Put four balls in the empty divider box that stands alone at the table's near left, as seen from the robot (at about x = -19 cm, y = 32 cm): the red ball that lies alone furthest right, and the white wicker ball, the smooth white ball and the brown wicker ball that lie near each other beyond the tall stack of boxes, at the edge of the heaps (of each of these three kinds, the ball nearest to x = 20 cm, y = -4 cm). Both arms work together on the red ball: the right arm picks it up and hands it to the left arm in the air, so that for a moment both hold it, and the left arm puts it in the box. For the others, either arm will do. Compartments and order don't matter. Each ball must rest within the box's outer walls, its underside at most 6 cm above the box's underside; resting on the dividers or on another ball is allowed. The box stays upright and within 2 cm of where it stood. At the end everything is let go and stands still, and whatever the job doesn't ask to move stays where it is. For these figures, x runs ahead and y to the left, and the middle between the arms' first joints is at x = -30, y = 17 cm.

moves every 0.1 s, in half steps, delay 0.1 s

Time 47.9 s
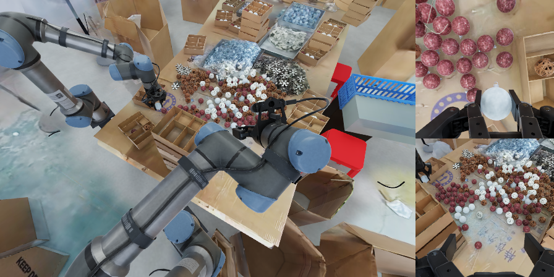C560 R538633341486571569598501519087 L425715430500600500420500439038

L376512462500478500490
L404528471500492500490
L422538477
L458544486
L476540493
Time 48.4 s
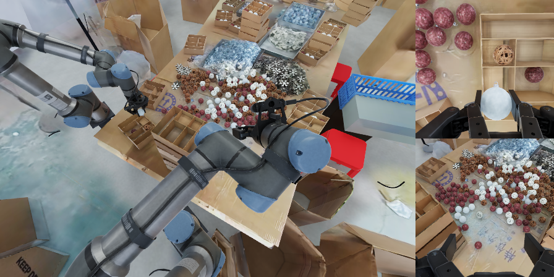C560 R538633341486571569598501519087 L402720423500600500429500429038

L495524497
L496512499
hold
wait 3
L500516500
L500532500
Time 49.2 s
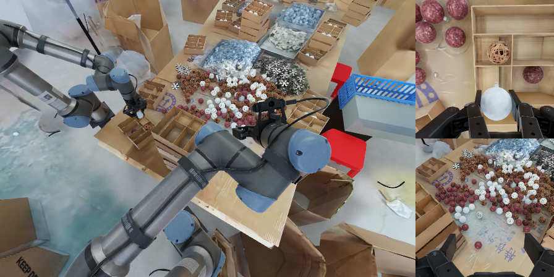C560 R538633341486571569598501519087 L400725422500600500429500429038

L500544500
L500544500
L500534500
L498526500
L500512500500500500514
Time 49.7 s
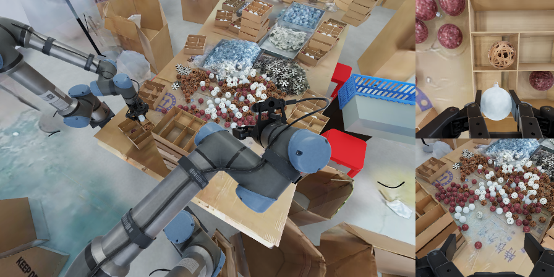C560 R538633341486571569598501519087 L400733422500600500429500429038

L500506500500500500513
L500500500500500500513
L500500500500500500506
hold
hold
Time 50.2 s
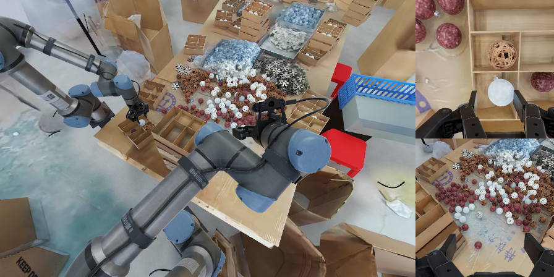C560 R538633341486571569598501519087 L400734422500600500429500429050

hold
hold
hold
L500484500
L500466500
L502436502
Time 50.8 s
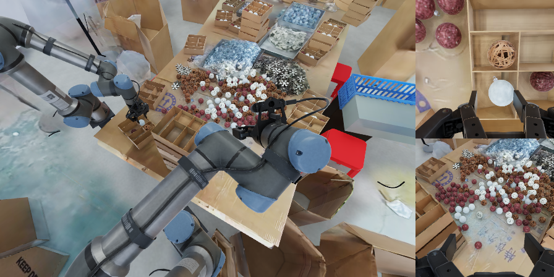C560 R538633341486571569598501519087 L400733422500600500429500429050

L505422503
L533410514
L560408524500498500500
L603436542502490502500
L623466552503482504500
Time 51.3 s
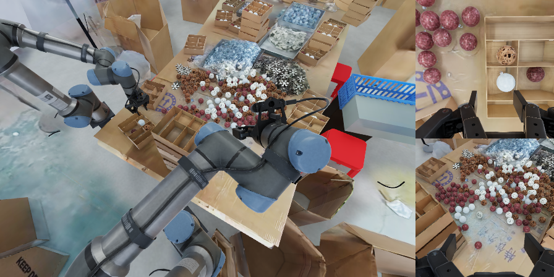C560 R538633341486571569598501519087 L407715425500600500430500429050

L640492557503476505508
L644492556503476504508
L647496549503476505507
L648498543503476505500
L649498531501476506500
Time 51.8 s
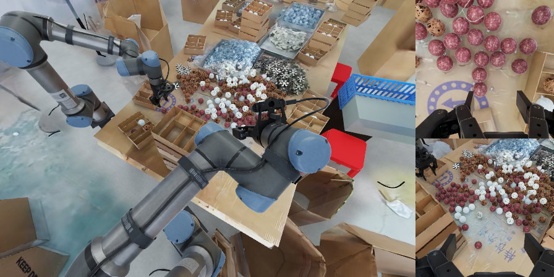C560 R538633341486571569598501519087 L439712437497600502443500418058

L650502522501476506500
L652502506503476505500
L653504491503476505500
L648506466503476504500
L641510451503476504500
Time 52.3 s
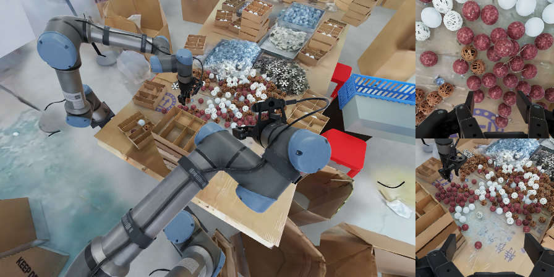C560 R538633341486571569598501519087 L473712439492600502460499408058

L629512422503476505500
L620514410503476505500
L611518394501476506500
L607518392501478504500
L595522397501484504500
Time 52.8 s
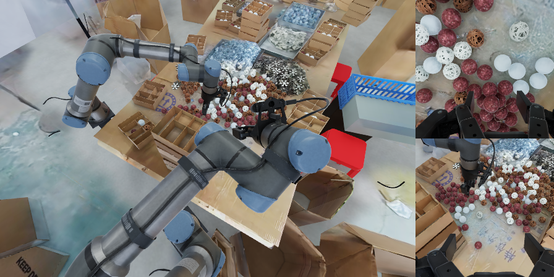C560 R538633341486571569598501519087 L502715421488599502478500402058

L587530407503490504500
L559546431
L543558448
L514560477
L507548486
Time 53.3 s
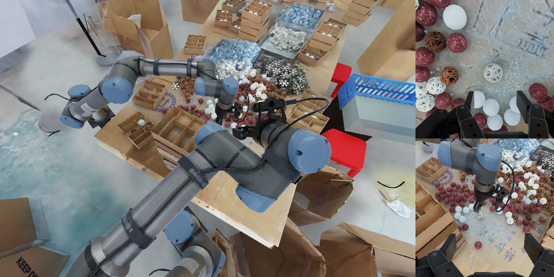C560 R538633341486571569598501519087 L517724404486599503484501401058

L498528498
L500510498
hold
hold
L500518500
L498536502
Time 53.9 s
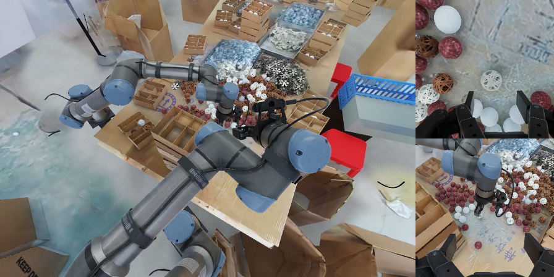C560 R538633341486571569598501519087 L517729403486599503484501401058

L497558505
L495570505
L495568505
L493560504
L495542503
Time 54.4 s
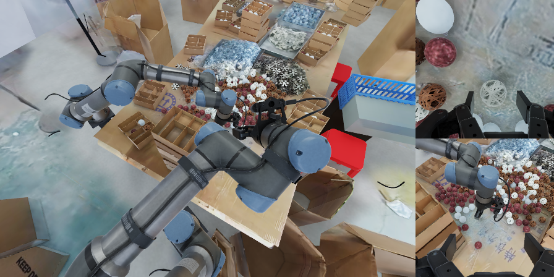C560 R538633341486571569598501519087 L516741404486599503484501401058

L496532503
L498516502
L498510502
L498504502498500500460
L500504502500500500460
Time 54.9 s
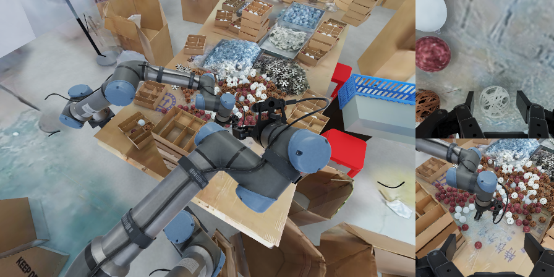C560 R538633341486571569598501519087 L516746404486599503484501401057

L500502502500500500460
L502498502500500500460
L500500500500500500469
L500500500500500500469
L498502502500500500469
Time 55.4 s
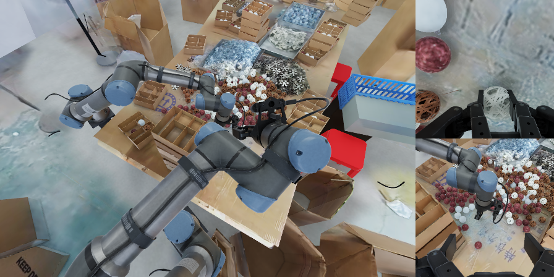C560 R538633341486571569598501519087 L516746404486599502484500401032

hold
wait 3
L502482500
L506464499
L510436498
L512420498
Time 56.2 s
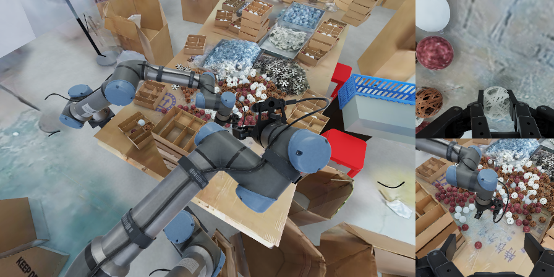C560 R538633341486571569598501519087 L516743404486599502484500401032

L503396505
L495382515500504498490
L456394546499510496490
L423416571499518496490
L390454590499520496490
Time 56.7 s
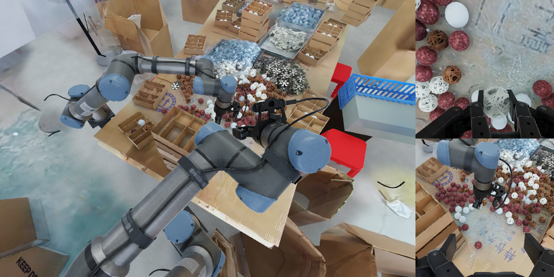C560 R538633341486571569598501519087 L513721409487599502480500402032

L386472593497522495490
L376488591497522495490
L373490585497522495490
L368492572499520496490
L363490567499520496490
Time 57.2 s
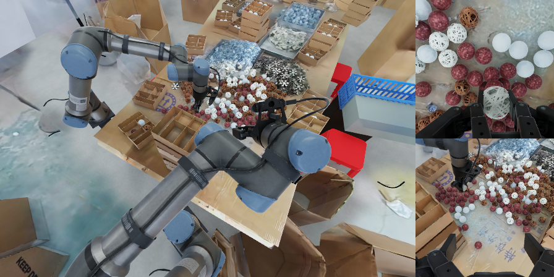C560 R538633341486571569598501519087 L485716429491600502464499407032

L356492546499522496490
L351492532497522495490
L350496504497522495490
L352496487497520495490
L358500456499522496490
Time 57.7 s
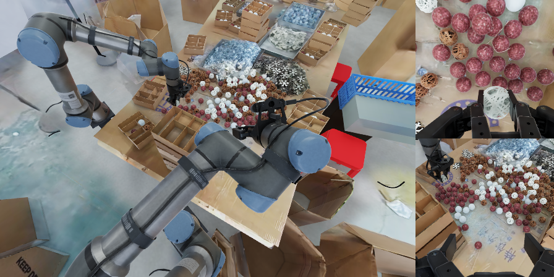C560 R538633341486571569598501519087 L452714436495600502449499414032

L363500438499520496490
L374502414499522496490
L380502404497522495490
L387504395497522495490
L385504397497522495490
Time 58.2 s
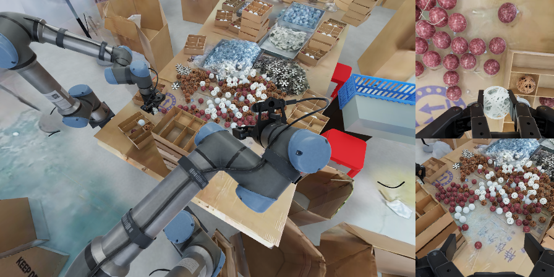C560 R538633341486571569598501519087 L422715420499600501435500424032

L395510405500514498490
L404514411500508498490
L424528430
L439536443
L465544468
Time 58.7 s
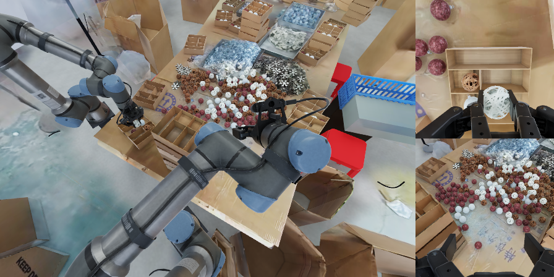C560 R538633341486571569598501519087 L400718400501600500429501429032

L480542482
L495528495
L497512496
hold
hold
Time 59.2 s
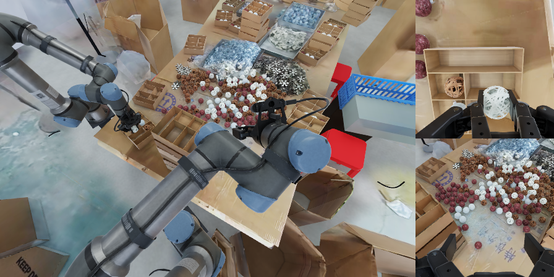C560 R538633341486571569598501519087 L397724397501600500429501429032

hold
L500518500
L500538502
L500564502
L500576502
L500574500
L500566500
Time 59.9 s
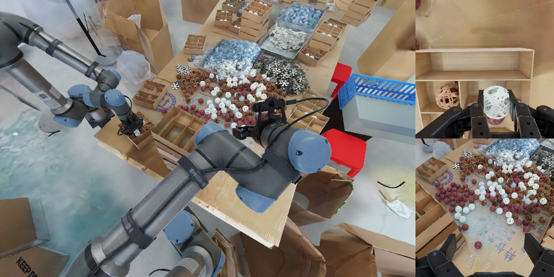C560 R538633341486571569598501519087 L397735397501600500429501429032

L500546500
L498534500
L498516500500502500519
L500510500500502500519
L500502500500502500519
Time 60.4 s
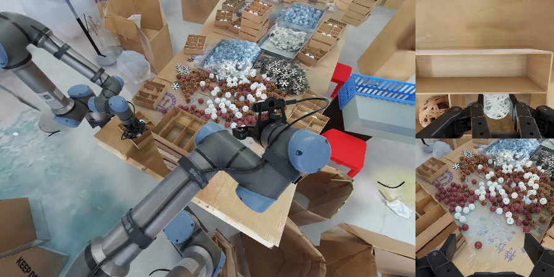C560 R538633341486571569598501519087 L397744397501600500429501430035

L500502500500500502511
hold
hold
hold
hold
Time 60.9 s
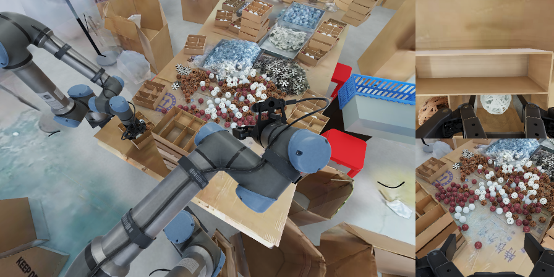C560 R538633341486571569598501519087 L397744397500600500429500430051

L500482500
L500462500
L500432500
L500418500
L499392504
L495380507
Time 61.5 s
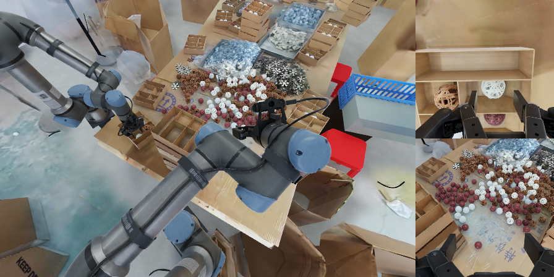C560 R538633341486571569598501519087 L397732397500600500429500430051

L481378524500500498537
L467390539500500498537
L459412549500500500536
L463428546500500500523
L468452535500500500510
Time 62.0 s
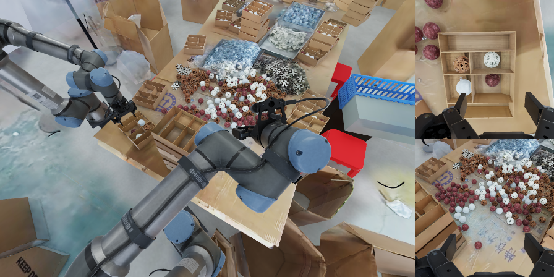C560 R538633341486571569598501519087 L391708404500600500429500430083

L477462527
L489480515
L495490507
hold
hold
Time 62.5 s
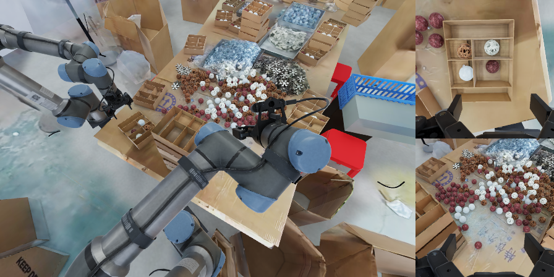C560 R538633341486571569598501519087 L387702408501600500429500430088

hold
hold
hold
hold
hold
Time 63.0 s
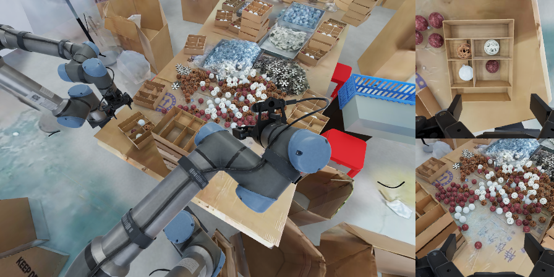C560 R538633341486571569598501519087 L387702408501600500429500430088

hold
hold
hold
hold
hold
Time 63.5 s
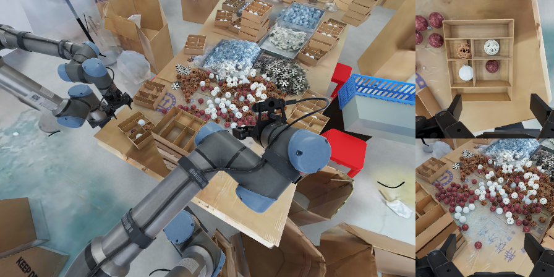C560 R538633341486571569598501519087 L387702408501600500429500430088

done
